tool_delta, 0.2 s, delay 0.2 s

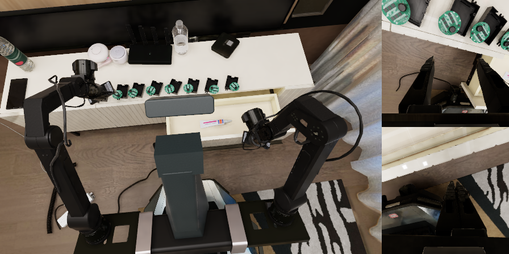R 250 879 220, 8 98 18, 97 -3 -22, 0. L -347 805 391, 8 94 34, 90 -21 37, 54. Camera 1073, -1 95 30, 100 1 0

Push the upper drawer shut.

R488501555510502468500 L513473514513527520501
